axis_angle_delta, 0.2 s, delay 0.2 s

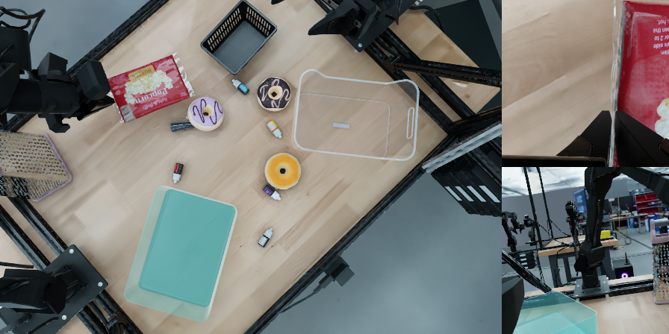R 32 -225 247, 3 98 18, 99 0 -16, 80. L 217 113 86, -18 -50 -85, -30 -79 53, 2. Camera -127 25 699, 6 -6 -100, -68 -73 1

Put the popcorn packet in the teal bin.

right position: 0.0 0.0 0.0
left position: -0.1 0.1 1.9; rotation: 0.12 -0.37 -0.92 3.7; gripper: 0.0
